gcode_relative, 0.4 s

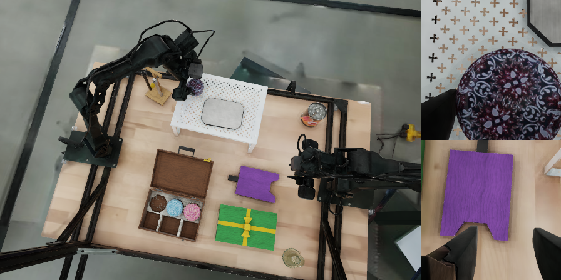R -1 -244 218, 0 46 -89, 100 0 0, 34. L 259 130 198, -1 -44 -90, -100 4 0, 61. Camera -198 -5 1147, 27 4 -96, 16 -99 0

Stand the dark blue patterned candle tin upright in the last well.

T1 G91 G1 X0.0 Y0.0 Z0.0 A0.0 B0.0 C0.0 S33.7
T2 G91 G1 X-52.4 Y9.4 Z21.8 A0.1 B0.0 C-0.1 S52.1
